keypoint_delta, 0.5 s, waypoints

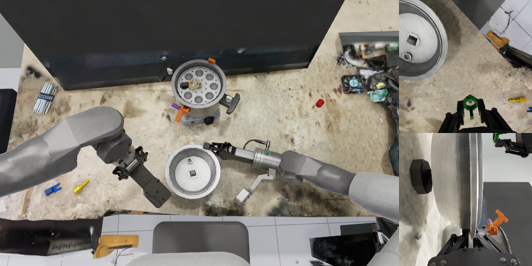R 16 784 244, -97 0 25, 0 -100 1, 5. L -162 705 161, 0 100 0, -70 0 -71, 23. Camera 849, 0 94 34, 100 0 0

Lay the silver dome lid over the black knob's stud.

R500500500500495500500505500 L577546511594490504546487481
